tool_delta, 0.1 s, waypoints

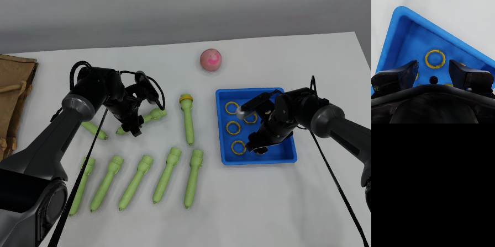R 212 703 241, -1 100 1, -86 0 -52, 53. L -136 692 304, 11 99 9, -47 -3 88, 43. Camera 747, 0 92 39, 100 0 0

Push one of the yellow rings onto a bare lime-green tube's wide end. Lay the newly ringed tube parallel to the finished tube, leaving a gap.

R499504505500499500499 L503501508499500500499
